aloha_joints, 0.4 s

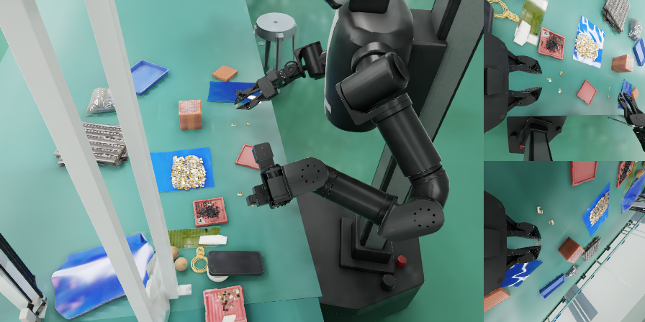R joints 28 -34 8 -118 16 15 11, 404 -236 44, 81 28 -52, 56 -63 54, 16. L joints 41 35 15 -142 -16 44 -65, 247 251 81, 24 -47 -85, -88 -47 0, 33. Camera 159 1028 1083, 12 -68 -73, -98 -18 0
[0.715, 0.616, 0.261, -2.485, -0.280, 0.763, -1.137, 0.35, 0.497, -0.594, 0.131, -2.057, 0.275, 0.266, 0.198, 0.17]

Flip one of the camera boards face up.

[0.715, 0.616, 0.261, -2.485, -0.280, 0.763, -1.137, 0.34, 0.396, -0.799, 0.385, -2.129, 0.817, 0.436, 0.267, 0.00]
